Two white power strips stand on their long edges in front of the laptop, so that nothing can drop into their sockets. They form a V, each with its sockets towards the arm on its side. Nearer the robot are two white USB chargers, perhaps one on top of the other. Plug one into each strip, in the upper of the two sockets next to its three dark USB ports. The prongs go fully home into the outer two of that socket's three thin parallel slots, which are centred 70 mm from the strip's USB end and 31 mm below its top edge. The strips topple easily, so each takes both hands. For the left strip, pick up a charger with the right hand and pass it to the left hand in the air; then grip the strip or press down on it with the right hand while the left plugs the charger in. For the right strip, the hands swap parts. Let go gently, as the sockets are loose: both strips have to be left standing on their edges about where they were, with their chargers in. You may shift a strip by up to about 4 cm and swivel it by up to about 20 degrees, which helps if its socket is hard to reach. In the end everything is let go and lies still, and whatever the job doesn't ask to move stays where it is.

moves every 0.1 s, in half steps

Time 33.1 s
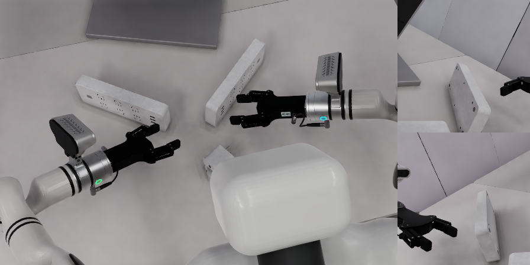C565 R522727366406533513525536590063e589675310 L488729354577534555564464432064e455679272

R500502498503494495500 L499498498501502504500
R501504496506488491500 L495496495500504508500
R503506497514474483500 L490492489501510515500
R504510493519464474500 L485488484501516523500
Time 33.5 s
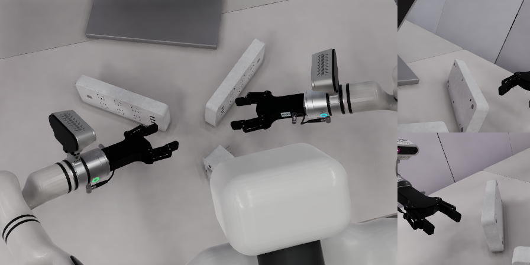C565 R522729364408538506518530593063e590673314 L487728353577538552564467430064e455679271

R505508495522460468500 L479484485502518527500
R505508495524458469500 L479484485502518527500
R505508495526456469500 L479486485501518529500e469494491
R505508495524456467500 L479484485503518530500e465492492
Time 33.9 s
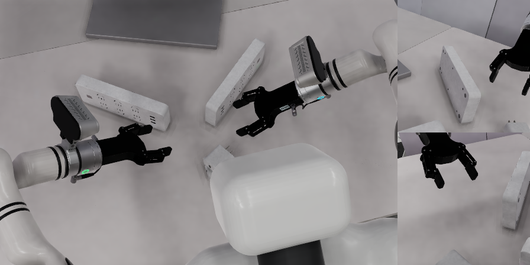C565 R523731362420558487494513599063e588665323 L484725349574552542559479422064e451678271

R503508495524456467500 L473482485504516528500
R503508497524456469500 L475484484501518529500
R503508495524456469500 L477484484501520529500
R504508493524456469500 L477484484501518529500
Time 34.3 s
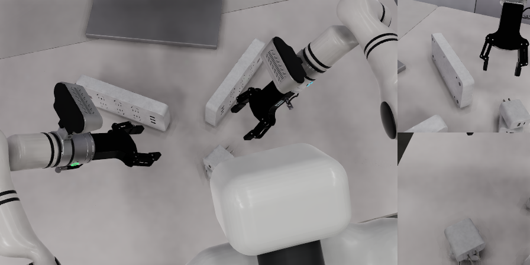C565 R525734361442578477466502594063e581659329 L479722346568565534552491415064e446676271

R500508492524456469500 L477484484501518529500
R500510492524456469500 L479482485504518528500e470482507
R498510491523456471500 L479484487502518527500e469480509
R498510491522458470500 L477484486502516527500
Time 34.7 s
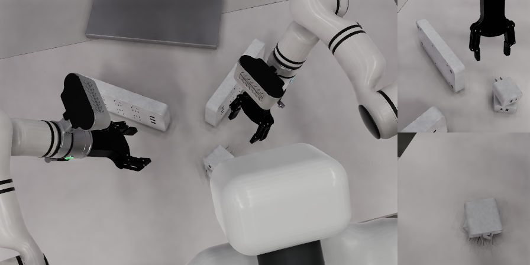C565 R526737359469592477439499579063e573657330 L476719343558577527542501409064e441673273

R498506493515470479500 L481486491501512521500
R495502495509480488500 L487492495501508513500
R500502498506490493500 L493498496501504506500
hold
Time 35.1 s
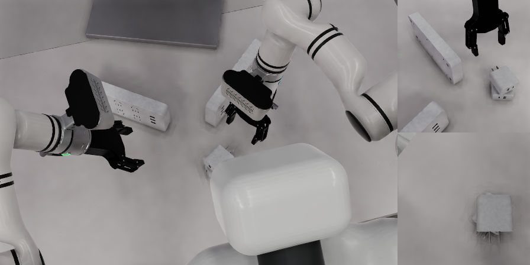C565 R526738358483597481427500568063e568656329 L473717341551582524536505407064e440671275

hold
hold
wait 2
R489504487
R477506476
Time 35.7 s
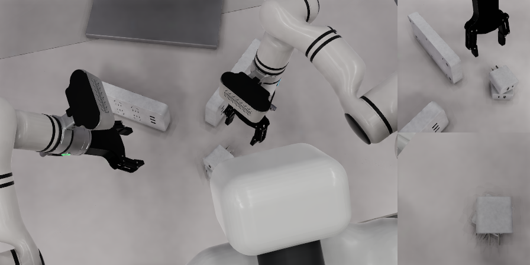C565 R525738357483597482427500568063e567657328 L473717341551583524535505407064e440671275

R465518459
R458528453498502500500
R466538461
R477542476
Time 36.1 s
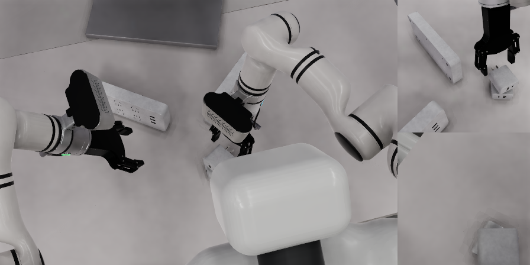C565 R518743350483597481428500569063e565661324 L473717341551583524535505407064e440671275

R491534487
R494524490e505500503
R497512497e509498506
hold
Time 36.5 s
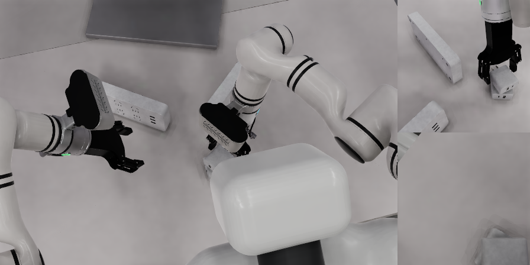C565 R517748348483597481427501569063e564661324 L473717341551583524535505407064e440671275

R501500504502500500470
R500498502502500500470
R502500500500500500480
R500500500500500500487
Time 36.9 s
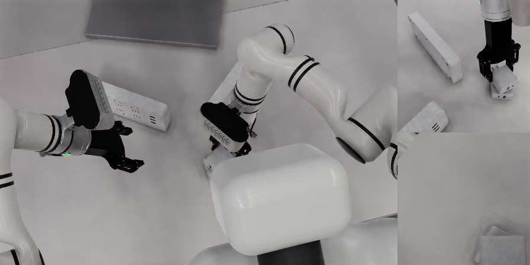C565 R517748348483597481427500569048e565661324 L473717341551583524535505407064e440671275

R500500500500500500487
R500500500500500500486
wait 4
R500488500 L501502502
R500476500 L501504502
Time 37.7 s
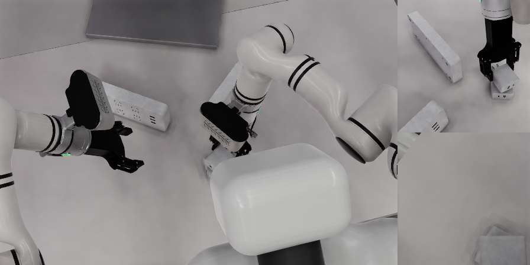C565 R517747348483597481427501569048e565661324 L473717341551583524535505407064e440671275

R493454502500504502490 L505508503
R489436504499508504490 L511510505
R461436507500524510490 L513514505
R440446510499538514490e511496507 L511516505
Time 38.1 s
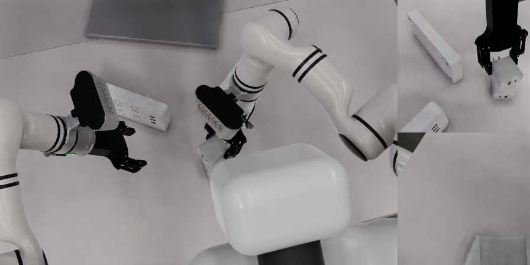C565 R511735349477596483437498578048e566661324 L474719342550583524535506407064e441672275

R426458509496544516490e507500504 L511514505
R423462512496548518490 L511514505
R440472510499536514490 L509510504
R459482500500520510490 L508506502
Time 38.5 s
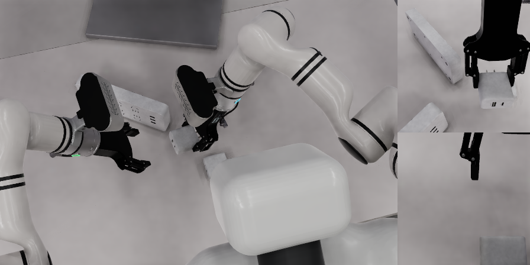C565 R499729351464593490462495592048e566662324 L476721343551583524535506407064e442672275

R482492500499510504490 L504504501
R492496500e509496506
Re510496509
R501498504
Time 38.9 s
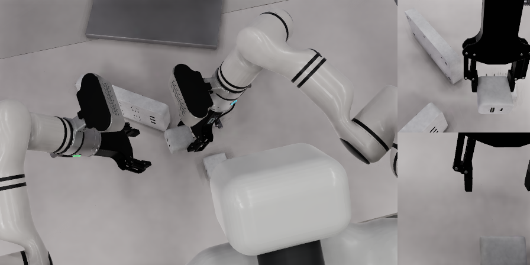C565 R497728350462592491465495593048e567662324 L476722343551583524535506407064e442672275

hold
hold
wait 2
L513502505
L528502511
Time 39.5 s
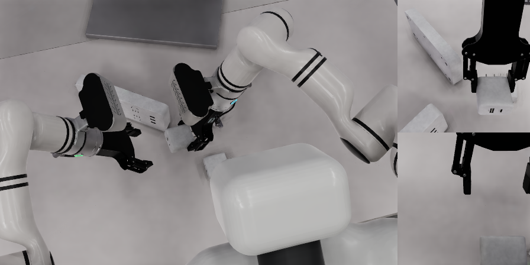C565 R497728351462592491465495594048e567662324 L477722343551583524536505407064e443673275

L551506518
L566508526
L560514523
L547518519e507498512
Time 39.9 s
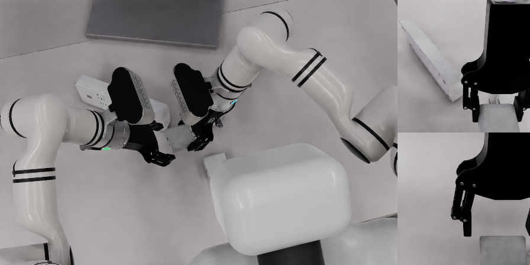C565 R497728351462592491465495594048e567662324 L488725347551583524535505407064e448674278

L528516511e494494507
L515510508
L505504505498500500470
L503502503498500500470
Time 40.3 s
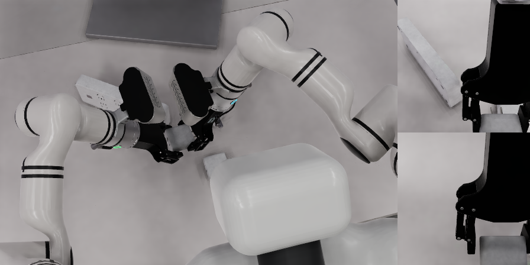C565 R497728351462592491465495594048e567662324 L491727348551583523535505407054e448673279

L501498502500500500480
L502498499500500498487
L502498499500500498487
L502498499500500500487
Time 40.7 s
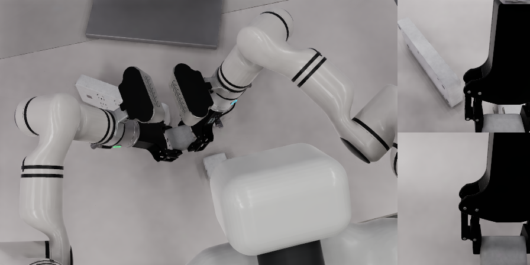C565 R497728351462592491465495593048e567662324 L491727349551583524536505407047e448673279

hold
hold
hold
hold
R500500500500500500515
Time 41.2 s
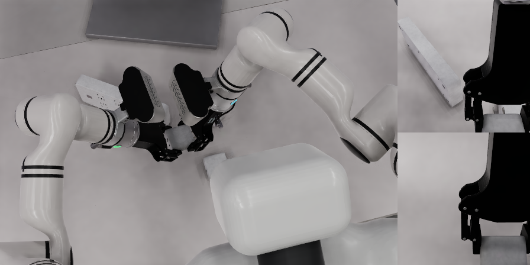C565 R497728351462592491465495593049e567662324 L491727349550583524536505407047e448673279

R500500500500500500515
R500500500500500500513
R501500496 L495500503
R501500496 L495500503
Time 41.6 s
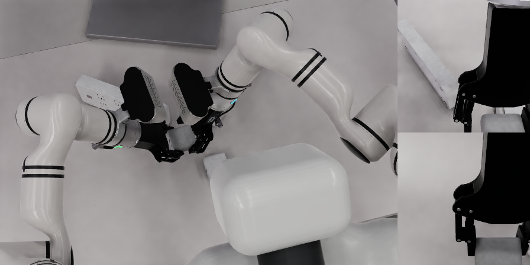C565 R497728351462592491465495594062e567662324 L492727348551583523535504407047e448673279

L495500503
L495500503
R504490499
R508480500
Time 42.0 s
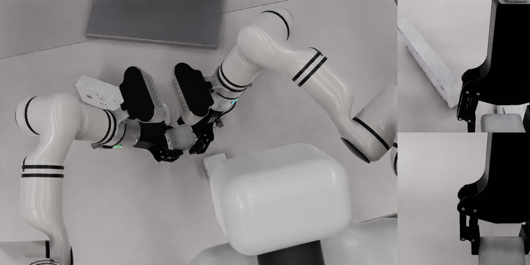C565 R497727351462592491465495593062e567662324 L491727349551583523535505407047e448673278

R512466509501504504500 L491506504500494498490
R517458514501508506500e533492518 L482510506501486496490
R507480524499522512494e544508504 L463524508501470494490e484514455
R496502536500532518494 L450532513504458493490e488518439
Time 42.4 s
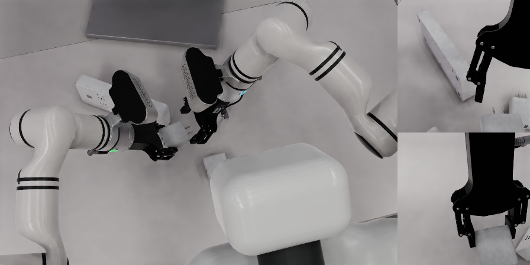C565 R498721353457590494473493596061e572662326 L488729351550581530546505411047e447675275

R485524536496540524492 L435538513504454493490
R477532536495546530500 L435538513502450492490
R475536535495548530494e534550444 L439538514502450490490
R476536533495548530500e531542446 L441538515504450491490e514514444
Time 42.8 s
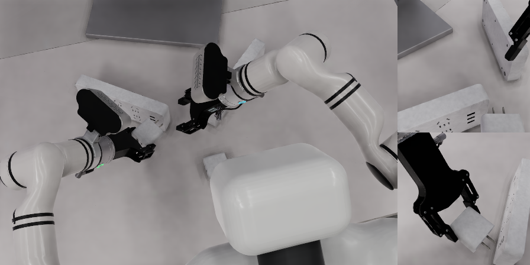C565 R493726363439578511510494599051e578672315 L473737355539577550576503436047e450680262

R478534534497544528500 L441538513504450491490e510510449
R479532534497544528500 L438538512504454493490
R481526520495532519500 L455528508501466494490
R487520509495520513500e512508484 L477520503501478496490
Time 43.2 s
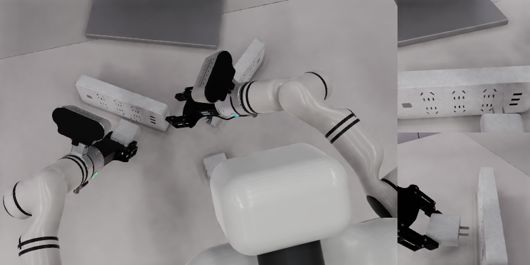C565 R489731369431568526536500593050e579678305 L462743357526575561591501459047e453681255

R493508504499508506500e518500502 L493508502500490498490e488498489
R507506506 L500504500e481494493
R505502503 L496500499
hold
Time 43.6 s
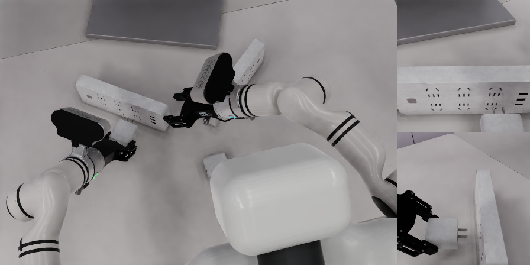C565 R489732369431567528538500593050e581678306 L462744357525575562593500462047e451681254

hold
hold
R491512504 L501500502
R480522507 L501502504500500498490
R462530512 L504502509503500497490
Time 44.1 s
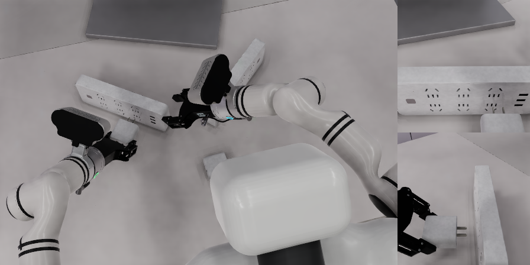C565 R487735371432567528538500593050e579677307 L462744358526574562593500462047e451681254

R451534515e474476539 L504504511e473492500
R458526511e484476539 L505504514505500497490e469490501
R476514513 L499502514
R489504510502500500464 L497504512
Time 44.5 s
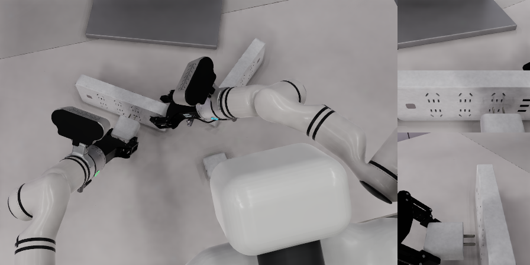C565 R481740373431567528538500593045e575673313 L463745360526572564593499462047e447680254

R494502501502500500464 L504502509502500499490
R496498499500500500476e511492513 L505500503e488496499
R498498500500500500486e511492515 L504500501e488496497
R501498502502498500486
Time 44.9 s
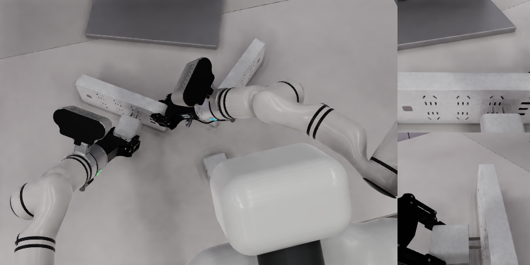C565 R480741373431567528538500593029e576672314 L463745361527571564593499462047e446679255

R500498502502500500486
hold
hold
hold
